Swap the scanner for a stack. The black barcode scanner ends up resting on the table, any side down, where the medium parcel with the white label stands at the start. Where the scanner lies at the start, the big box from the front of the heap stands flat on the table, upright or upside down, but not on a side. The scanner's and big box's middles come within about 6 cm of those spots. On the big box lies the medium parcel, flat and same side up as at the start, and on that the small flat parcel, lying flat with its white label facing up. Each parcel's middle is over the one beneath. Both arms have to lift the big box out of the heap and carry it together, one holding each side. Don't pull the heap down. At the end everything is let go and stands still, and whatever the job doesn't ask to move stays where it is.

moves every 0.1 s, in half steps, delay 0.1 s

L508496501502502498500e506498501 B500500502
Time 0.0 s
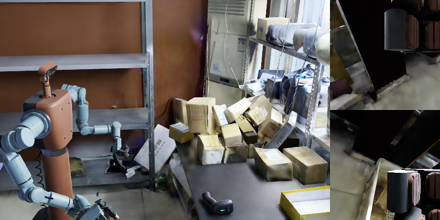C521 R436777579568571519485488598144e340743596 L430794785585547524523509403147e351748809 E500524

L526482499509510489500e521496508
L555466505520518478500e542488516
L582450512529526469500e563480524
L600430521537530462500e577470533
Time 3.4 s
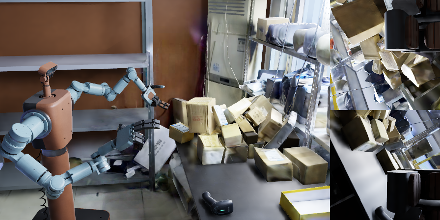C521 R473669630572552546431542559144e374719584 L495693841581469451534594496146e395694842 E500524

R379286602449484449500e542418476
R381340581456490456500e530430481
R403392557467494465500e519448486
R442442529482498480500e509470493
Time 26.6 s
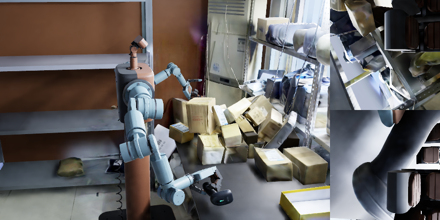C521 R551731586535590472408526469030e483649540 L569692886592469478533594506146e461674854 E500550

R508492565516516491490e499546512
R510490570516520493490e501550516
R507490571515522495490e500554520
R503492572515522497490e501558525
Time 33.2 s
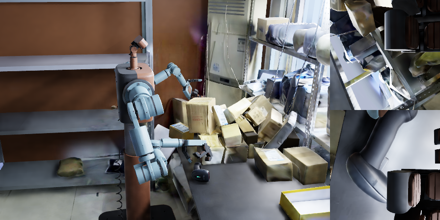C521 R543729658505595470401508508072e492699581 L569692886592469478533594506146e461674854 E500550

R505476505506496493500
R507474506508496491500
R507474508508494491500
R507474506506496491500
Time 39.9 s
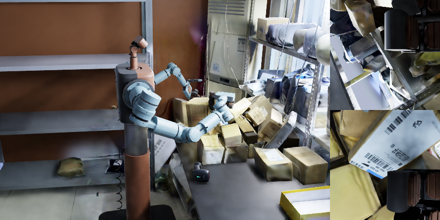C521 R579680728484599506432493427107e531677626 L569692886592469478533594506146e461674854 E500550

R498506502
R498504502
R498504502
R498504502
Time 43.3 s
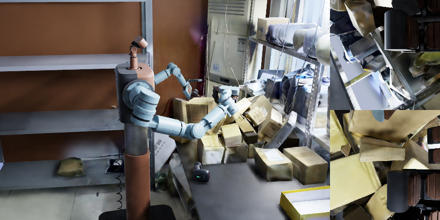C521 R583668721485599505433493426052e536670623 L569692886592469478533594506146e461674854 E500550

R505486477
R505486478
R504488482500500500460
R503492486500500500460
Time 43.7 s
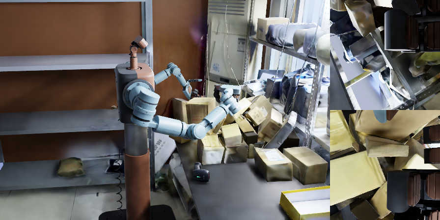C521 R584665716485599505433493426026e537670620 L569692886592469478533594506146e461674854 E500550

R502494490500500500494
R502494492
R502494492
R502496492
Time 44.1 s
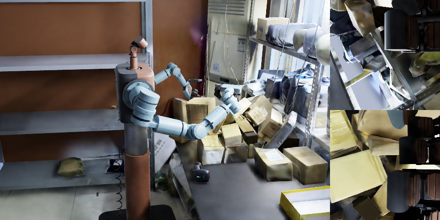C521 R584664714485599505433493426000e538669619 L569692886592469478533594506146e461674854 E500550

R502496492
R502496492
R501496494e499502506
R501496496e498502508
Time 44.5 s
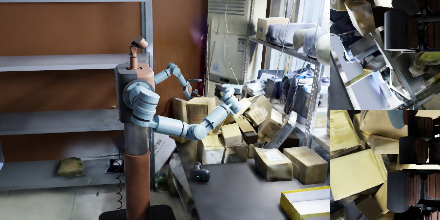C521 R585663712485599505433493426000e538669618 L569692886592469478533594506146e461674854 E500550

R500496498
R501496496
R501496496
R501498496
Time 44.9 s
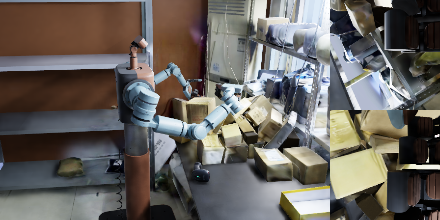C521 R585662712485599505433493426000e538669618 L569692886592469478533594506146e461674854 E500550

R501498496
R501498496
R501496494
R501496494
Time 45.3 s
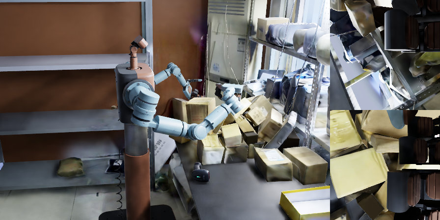C521 R585662711485599505433493426000e538669618 L569692886592469478533594506146e461674854 E500550

R501498496
R501498496
hold
hold
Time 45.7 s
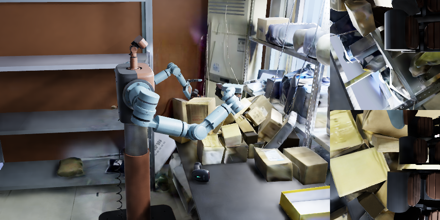C521 R585661710485599505433493426000e538669617 L569692886592469478533594506146e461674854 E500550

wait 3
B496503498
B491505496
B487507495
B484508494
B483508494
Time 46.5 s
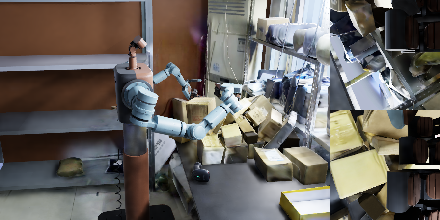C521 R583661710485599505432493427000e536669618 L567692886592469477533594506146e460674855 E500550

B483508493
B484508493
B484508493
B484508493
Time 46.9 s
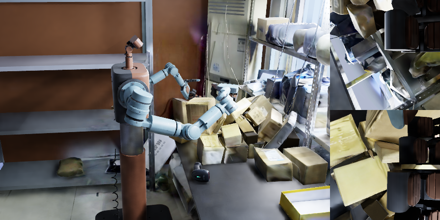C521 R578661710485599505432493427000e530669618 L564692886592469476533594506146e457674856 E500550

B484508493
B483508493
B483508493
B483508493
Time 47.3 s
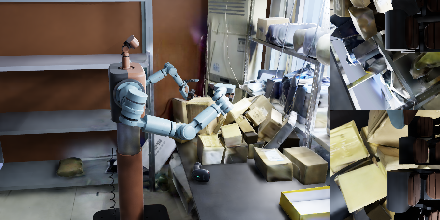C521 R574661709485599506431493428000e524669618 L562692885592469475533594505146e454674857 E500550

B483508493
B484508493
B484509493
B484509493
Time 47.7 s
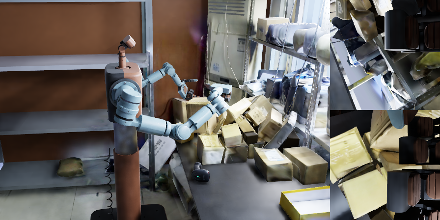C521 R569661708485599506430493429000e518669618 L560692885591469474533594505146e451674858 E500550

B484509493
B483508493
B483508493
B483508493
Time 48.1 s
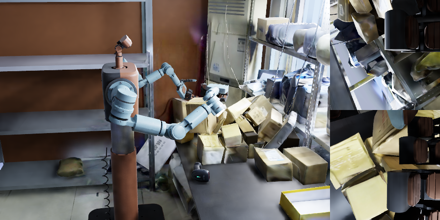C521 R564661708485599506429493430000e512669618 L557692885591469472534594504146e448674859 E500550

B483508493
B484508493
B484508493
B488506495
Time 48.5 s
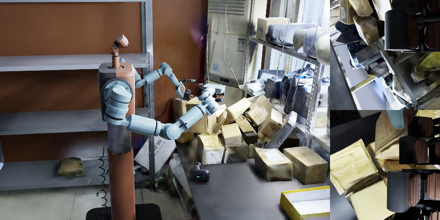C521 R559661707485599506428493431000e506669618 L555692884591469471534594504146e446674860 E500550

B493504497
hold
hold
hold
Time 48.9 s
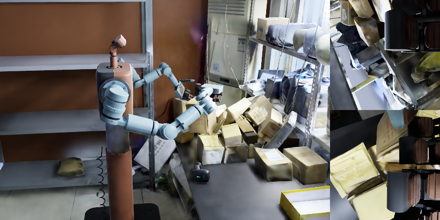C521 R557661707485599506427493432000e503669618 L554692884590469471534594504146e444674860 E500550

hold
R500498502502502500500e498500498
R499496504508504503500e497506494
R501494508513508508500e491514491
R500492512520512513500e488522486
R500490512526512514500e482528481
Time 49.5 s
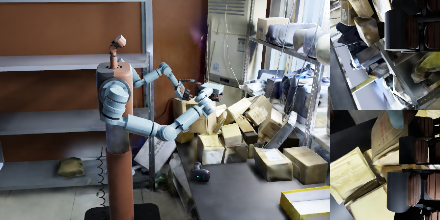C521 R557659709481597516424496435000e501671617 L554692884590469471534594504146e444674860 E500550

R499492510532514518500e477534479
R495492509535516523500e473538476
R491496507537516525500e469538474
R490498501538516529500e466538471
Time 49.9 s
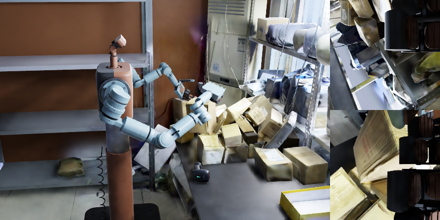C521 R556656711470585543418500443000e496678612 L554692884590469471534594504146e444674860 E500550

R491504495540516534500e464536471
R491510489540516534500e462536471
R492516485540516536500e459534472
R495522479538516535500e459530474
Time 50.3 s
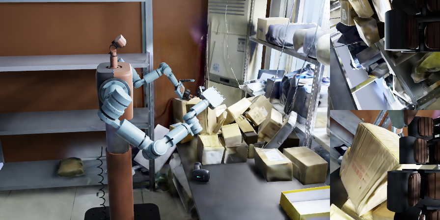C521 R555656709458557571412494453000e489686606 L554692884590469471534594504146e444674860 E500550

R495530475530516532500e461528478
R495534475529514536500e460526482
R495534475526514532500e466520481
R495532477519512525500e474514484
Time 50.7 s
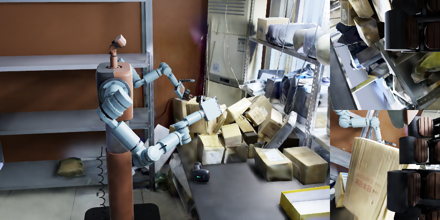C521 R554662704457526586410481461000e481692601 L554692884590469471534594504146e444674860 E500550

R496526483514508518500e480510487
R497516490509506511500e489506492
R499506496e494502497
hold
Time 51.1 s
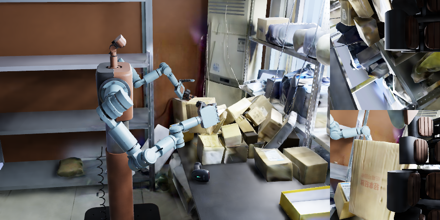C521 R554666701460513591410474464000e477694599 L554692884590469471534594504146e444674860 E500550

hold
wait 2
R500496502e500498500
R499486504509502505500e503500506
R501474506521506511500e502500514
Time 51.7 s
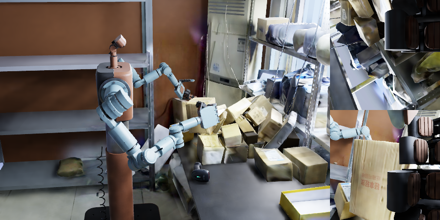C521 R554666701461511591410473465000e477694600 L554692884590469471534594504146e444674860 E500550

R503466508526508514500e505502523
R505462509532508518500e504502529
R505464509537510523500e505502535
R505468507541512528500e505500539
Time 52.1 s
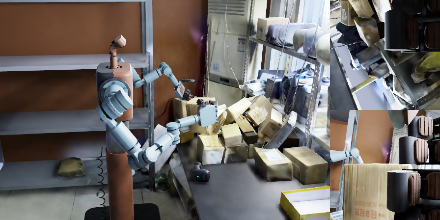C521 R555659702467485593412470464000e478694605 L554692884590469471534594504146e444674860 E500550

R503476506540512532500e504500543
R499488504540514534500e504498545
R495498503538516533500e504496547
R491510507534514535500e502496547
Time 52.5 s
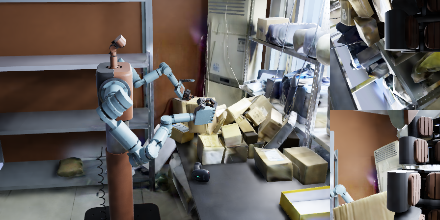C521 R557655702487450586416459463000e479694614 L554692884590469471534594504146e444674860 E500550

R485520506529514536500e500494546
R481526505524514534500e500494544
R475528507520512531500e499494540
R473528506517512526500e499492536
